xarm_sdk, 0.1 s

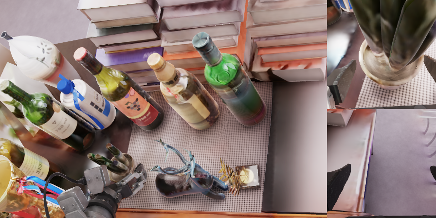R 409 -226 151, 78 9 -62, 14 -99 4, 100. L 381 361 51, 69 28 -67, 38 -93 0, 85. Camera 155 -212 859, 37 50 -78, 22 -87 -45
right.set_servo_cartesian([409.2, -226.5, 150.7, 176.7, -51.6, 10.4])
right.set_gripper_position(850)
left.set_servo_cartesian([380.8, 361.1, 50.8, 180.0, -48.1, 22.3])
left.set_gripper_position(723)

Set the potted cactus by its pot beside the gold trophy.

left.set_servo_cartesian([375.1, 358.2, 57.7, 179.7, -48.1, 22.5])
left.set_gripper_position(728)
